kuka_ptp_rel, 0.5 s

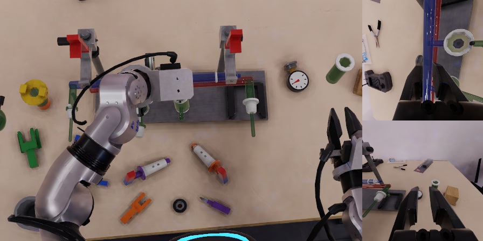R joints 2 -34 -32 -44 51 47 -7, 299 -246 163, 99 2 -15, 2 -100 -1, 20. L joints -77 33 -45 20 13 34 -62, 404 47 94, 42 -34 -84, -90 0 -44, 16. Camera 82 29 927, 28 -2 -96, -6 -100 0

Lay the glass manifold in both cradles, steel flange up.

R: GRIP(20.1)
L: PTP_REL {A1 -0.09, A2 -0.08, A3 -0.14, A4 0.39, A5 -0.06, A6 -0.14, A7 0.00}
L: GRIP(0.0)
